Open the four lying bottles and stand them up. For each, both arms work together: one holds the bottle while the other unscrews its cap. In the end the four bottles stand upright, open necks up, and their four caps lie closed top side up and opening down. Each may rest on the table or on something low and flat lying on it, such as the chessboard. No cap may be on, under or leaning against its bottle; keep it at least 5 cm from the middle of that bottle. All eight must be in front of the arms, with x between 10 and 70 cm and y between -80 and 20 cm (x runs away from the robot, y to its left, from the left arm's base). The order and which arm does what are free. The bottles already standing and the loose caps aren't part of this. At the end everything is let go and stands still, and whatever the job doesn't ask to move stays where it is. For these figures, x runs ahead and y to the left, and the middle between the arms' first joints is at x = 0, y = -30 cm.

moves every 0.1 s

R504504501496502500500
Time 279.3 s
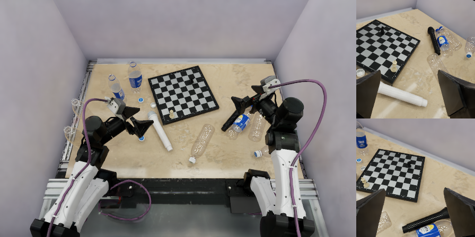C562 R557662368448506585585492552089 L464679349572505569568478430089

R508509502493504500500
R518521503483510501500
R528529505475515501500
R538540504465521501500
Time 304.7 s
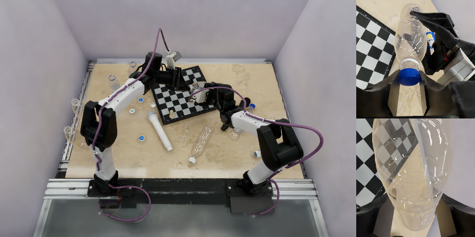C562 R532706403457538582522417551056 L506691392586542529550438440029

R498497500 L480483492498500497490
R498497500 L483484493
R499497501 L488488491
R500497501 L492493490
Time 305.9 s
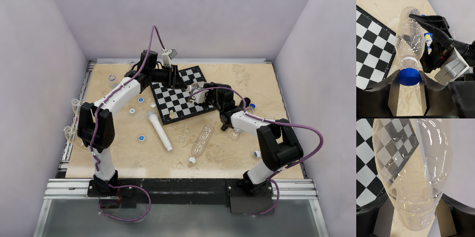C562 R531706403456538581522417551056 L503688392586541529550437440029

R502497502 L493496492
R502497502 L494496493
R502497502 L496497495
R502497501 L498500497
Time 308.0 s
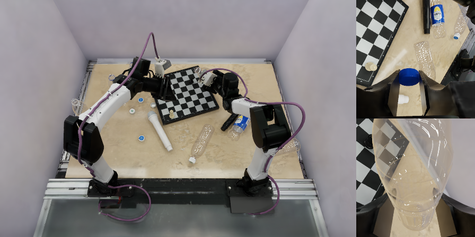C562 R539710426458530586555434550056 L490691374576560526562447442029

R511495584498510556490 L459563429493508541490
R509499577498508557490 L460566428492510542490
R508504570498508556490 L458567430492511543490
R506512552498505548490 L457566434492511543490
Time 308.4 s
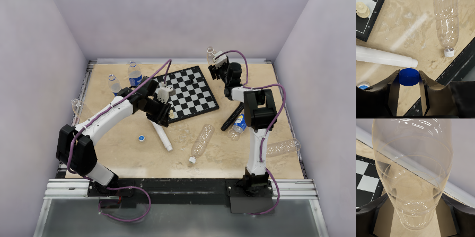C562 R543714449459514590584466543056 L482706353555582514570463439029

R505516538499504541490 L457565437493512543490
R502517520500502529490 L459564446495512542490
R500515511502500520490 L461563454496512540490
R499509505503499512490 L468557469498509534490
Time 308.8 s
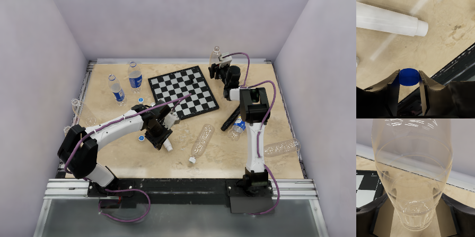C562 R544724457461506592592497539056 L473726332520598500569486429029

R500503505505499507490 L473555480499507528490
R501504503503499504490 L481545492500503520490
R502505503502499503490 L489536501502501512490
R502505502501499503534 L495526505503499507490
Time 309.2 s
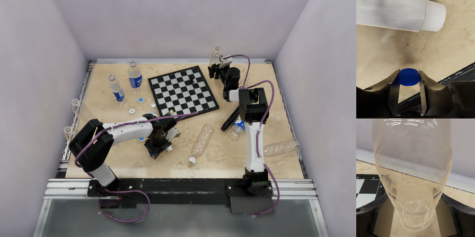C562 R544724458461502592592499539057 L468738327504600496567494426029

R502505502501499502534 L496520504503499505490
R503504500501499502530 L496515503502499505525
R504502499 L495512502501500506525
R507499491 L495508501501500506524
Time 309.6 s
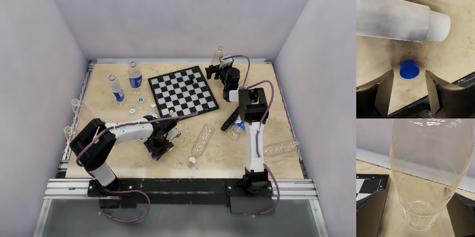C562 R544725458461502592592499539088 L469741328505600498567495426051

R510498483 L494505500500500507500
R516495469497501502500 L494493500500500507500
R520482461495502503500 L494482500500500506500
R522461457491504504500 L495465500500500506500
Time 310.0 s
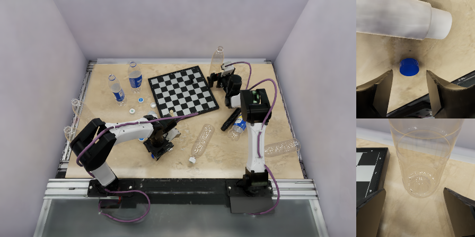C562 R548733447463512592593503537088 L468739327504600497567496426053

R523450457487507505500 L497450502501500505500
R524458452478510506500 L497450502502500505500
R524477445469513506500 L494457499500500506500
R526498438461515506500 L490475495499500508500
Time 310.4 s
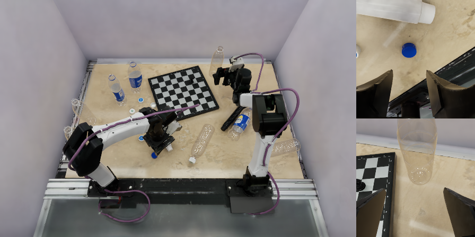C562 R553714435468523592595511530088 L470725329506600500567496426053

R528512432456517505500 L489486494498500508500
R530520427454519505500 L491493496499500507500
R531521422453520505500 L495494499500500506500
R530517419453521505500 L497495501501500505500
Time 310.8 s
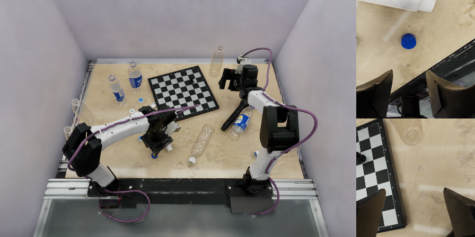C562 R560715417480556580597522509088 L468724327503600497567496426053

R529509418454521504500 L498495502501500504500
R529502416455523504500 L499495503502499504500
R528501412453523503500 L499495503502500504500
R527505409450525502486 L499495503502500504500
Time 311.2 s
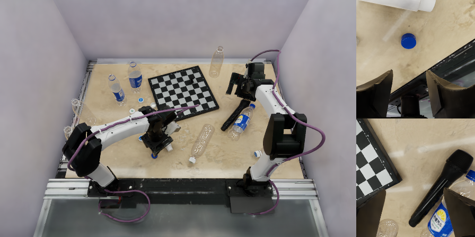C562 R567714397491583556596523482086 L468724327503600497567496426053

R526508407448526502486 L499495503502500504500
R521513415450524501490 L499495503502500504500
R518520423451523501500 L499495503502500504500
R512522440460517501500 L499495503502500504500
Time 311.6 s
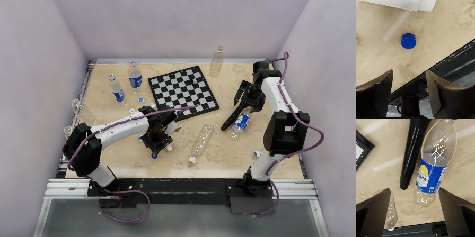C562 R573714380497597525590513458074 L468724327503600497567496426053

R508516455469513500500 L499495503502500504500
R505507469480509499500 L499496503501500503500
R504501480488506499500 L498499502501499503500
R504500485492505499500 L497501500
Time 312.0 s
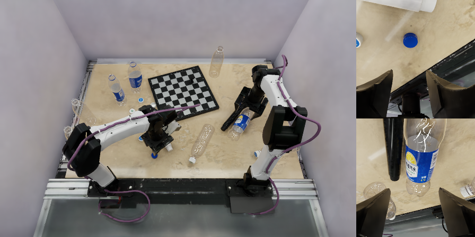C562 R574718372498600505586504449074 L468722328502600499567498426053

R504501488493504499500 L498502500
R504501489493503499500 L499502499
R504501489493503499500 L499502500
R504501489494503499500 L499502500
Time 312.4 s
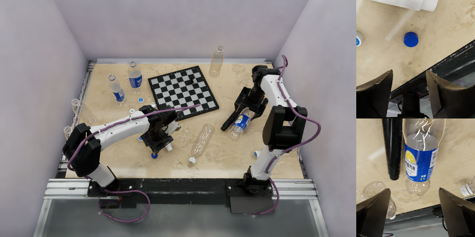C562 R574717372498600504586504449074 L467722328501600500568499426053

R504501490494503499500 L499502500
R504502490494503499500 L499502500
R504502490494503499500 L499502500
R504502490494503499500 L499502500
R504502490494503499500 L500502500
R505502490494503499500 L500502500
R504502491494503499500 L500502500
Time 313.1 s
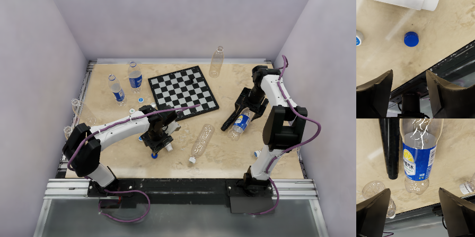C562 R575717371499600502585502448074 L467722328501600500568499426053

R503501493495502499500 L500502500
R502501495497501499500 L500502500
R501500496 L500502500
R501500497
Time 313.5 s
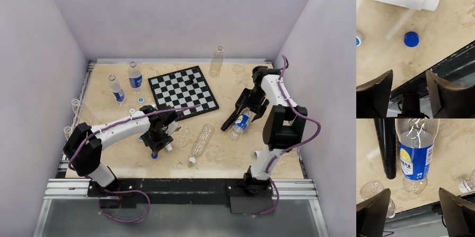C562 R575718370499600501585501447074 L467723328500600499568500426053

R501500497
R501500497
R501500497
R501500497
R501501497
R501501498
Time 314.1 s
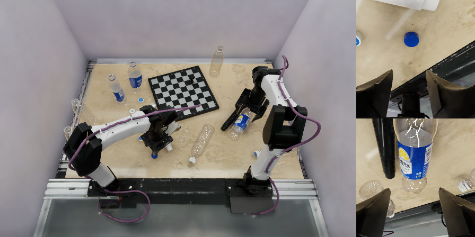C562 R575718370500600500585500447074 L467723328500600499568500426053

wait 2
R500505499
R500510499499501500500
R500522499499502500500
R500533498499503501500
R500543497499503501500 L501498503501502499500
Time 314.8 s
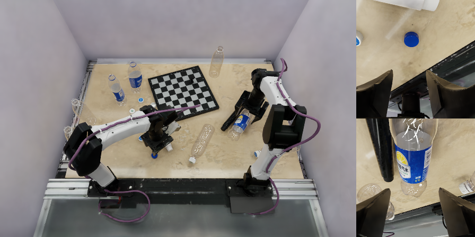C562 R575722368500600498584499446074 L467723328500600499568500426053

R500545500500503500500 L502497506502504498500
R501539503502502500500 L506491516508511495500
R502532504504501500500 L509485525512518492500
R503526504504501500500 L514476538519526488500
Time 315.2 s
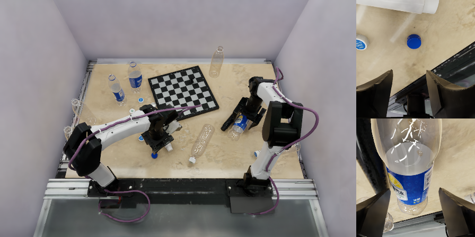C562 R576733367500600497583498444074 L468722331502600503561501421053

R504524502503501500500 L519467549525532484500
R503522502 L522461556529535482500
R501523500 L523458559531536483500
R500520500501499500460 L523459560532536484500
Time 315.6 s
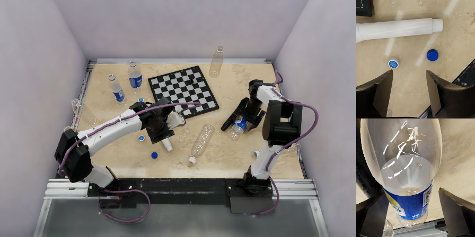C562 R576738368500600498582499443068 L473713343519596522536514408053

R500517500501499500460 L525459559532536485500
R500512500501499500460 L526459557532535485517
R500511499501499500460 L528458554532535485517
R499510498500499501460 L530458550532534485520
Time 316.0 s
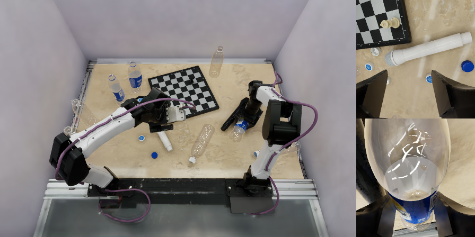C562 R576739368500600498582499443050 L477705358537586536511535407070

R499509498500499501460 L530458547532533486509
R499500498 L529460543531532487506
R500492499 L528462540531531487500
R498477502504495499490 L527465537530530488500
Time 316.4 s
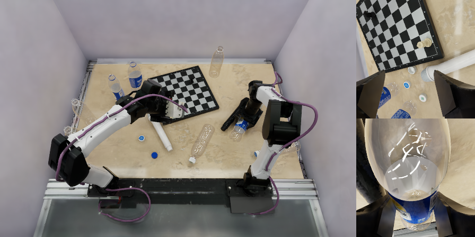C562 R577738368500600498582499443050 L482696371555571544492557418077

R497464503506490498490 L527469534529529489500
R492455507513480494490 L527476529527528490500
R489450511519471491490 L526482526525527491500
R480454516524461488490 L524485522523524492500
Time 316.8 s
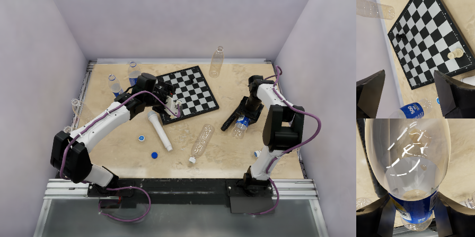C562 R575728370504600508590500456050 L488690380569558544480574435077

R475461520526455486490 L522486518522522492500
R473471525528453484490 L519488513519519493500
R472476528529453482490 L516489510517517493500
R470477534531453482490 L513492508515515494500
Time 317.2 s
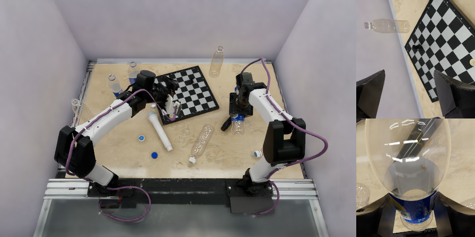C562 R566720374507594532600493498050 L493687385577549541474583450077

R467474539533452482490 L510494507513513495500
R464472543535453482490 L508496504511511495500
R462470545536453481490 L506497503509509496500
R458469547538453481490 L505498501507507496500
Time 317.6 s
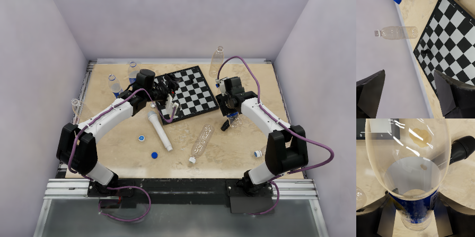C562 R556717381500583556589475538050 L495686387581544538472587458077

R456467548539453482490 L503499501506506496500
R454465548541454482490 L502500501505505497500
R451461547543454483490 L501501500505505497500
R447459545544454483490 L500502500504504497500
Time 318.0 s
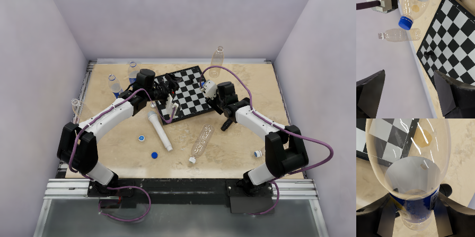C562 R547715391486566574561447559050 L496686387582542538472588461077

R444458542544454484490 L500502500503504497500
R448461536540460486490 L499502500503504498500
R453466528535465488490 L499503500503503498500
R463470518528474492490 L499502500503503498500
